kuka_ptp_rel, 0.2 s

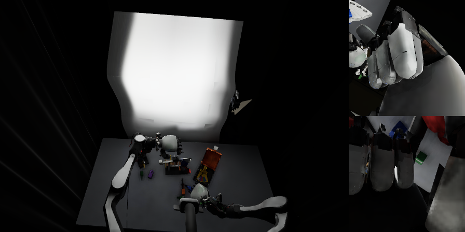R joints -56 -62 45 37 32 -129, 352 -140 12, -2 2 -100, -72 -69 0, 22, tips 31 99 74, 33 50 79, 25 75 10, 40 75 -2, 55 74 -17. L joints 14 -94 131 86 -76 -8, 544 43 185, -48 -37 -80, 19 -93 31, 44, tips 33 -109 71, 34 -39 74, 16 -73 11, 30 -72 -4, 44 -72 -18. Camera -44 45 1166, 68 1 -73, 5 -100 3

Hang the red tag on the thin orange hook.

R: PTP_REL {A1 -0.09, A2 0.02, A3 0.05, A4 -0.67, A5 -0.02, A6 0.39}
R: GRIP(9.5)
L: PTP_REL {A1 -0.09, A2 6.18, A3 -10.74, A4 -0.86, A5 6.69, A6 -5.80}
L: GRIP(50.4)
